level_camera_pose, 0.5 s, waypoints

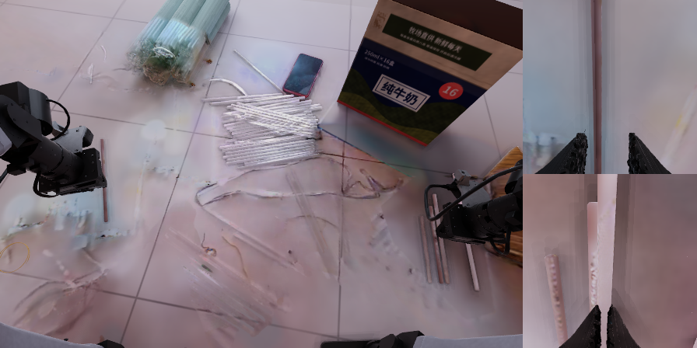R 407 551 124, -6 100 2, 99 7 -14, 6. L -346 515 216, -1 100 9, 96 -2 29, 28. Camera 570, 2 90 43, 100 -2 0
R602638281494600502599507486006 L413629304499600509596498529028

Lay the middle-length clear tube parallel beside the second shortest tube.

R605638280499600499599500485001 L412632303498600505596500529029
